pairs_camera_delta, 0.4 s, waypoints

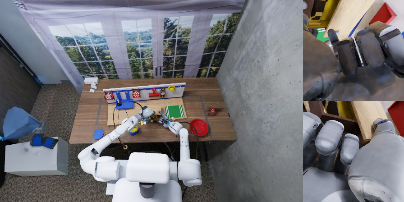R 63 110 1483, -76 -54 36, 2 -57 -82, 37, tips -58 -135 244, -55 -180 244, -21 -128 155, -1 -126 152, 16 -134 143. L -2 139 1401, 3 31 95, 43 -86 27, 38, tips -75 149 217, -73 195 216, -33 154 119, -11 157 116, 4 170 108. Camera 1381, 0 -55 -83

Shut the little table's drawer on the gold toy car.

R: rotation rx=+0.0 ry=-0.1 rz=+0.0 grip=-37 thumb thumb_x=+0 thumb_y=+1 thumb_z=+0 index index_x=+0 index_y=+0 index_z=+0 ring ring_x=+0 ring_y=+0 ring_z=+0 | L: position x=-2 y=+23 z=+1 rotation rx=+14.9 ry=-0.9 rz=+21.2 grip=+3 thumb thumb_x=+0 thumb_y=+1 thumb_z=+0 index index_x=+0 index_y=+0 index_z=+0 middle middle_x=+0 middle_y=+0 middle_z=+0
